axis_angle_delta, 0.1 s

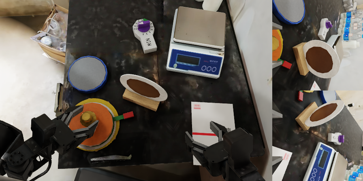R 304 -196 123, 66 48 -58, 59 -81 0, 70. L 270 123 96, 79 -43 -43, -48 -88 0, 59. Camera 155 -53 719, 35 9 -93, 25 -97 0

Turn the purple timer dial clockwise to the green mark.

right position: 0.0 0.0 0.0; rotation: -0.55 -0.80 0.23 0.1; gripper: 7.0
left position: -0.7 0.2 -0.6; rotation: 0.59 0.80 -0.06 1.2; gripper: 6.0
